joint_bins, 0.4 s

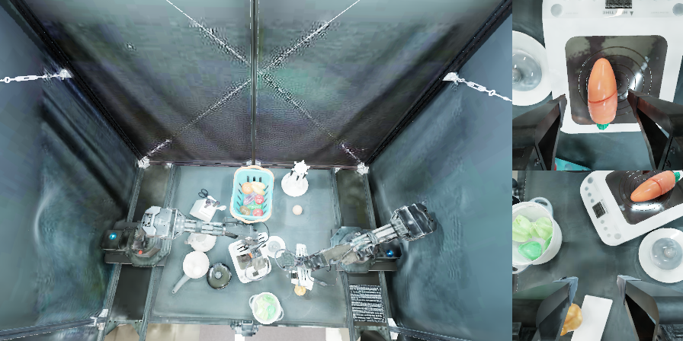R joints 20 -21 47 -9 32 30, -105 -153 138, -11 50 -86, 99 -1 -13, 38. L joints 1 27 -3 -10 62 69, -18 -8 62, -15 -7 -99, -43 90 0, 65. Camera -209 -13 1248, 44 0 -90, 3 -100 1

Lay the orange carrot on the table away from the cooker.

128 128 128 128 128 128 150 128 128 128 128 128 128 255
